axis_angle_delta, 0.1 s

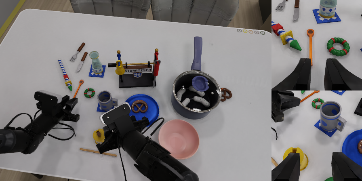R 311 56 123, 50 53 -69, 66 -74 -8, 36. L 413 250 38, 85 -19 -49, -21 -98 2, 15. Camera 116 -37 698, 49 7 -87, 14 -99 0

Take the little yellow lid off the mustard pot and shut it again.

right position: -1.4 1.4 -0.6; rotation: -0.82 0.54 -0.20 4.8; gripper: 3.5
left position: -0.1 0.2 -0.6; rotation: 0.15 0.52 0.84 2.8; gripper: 1.4
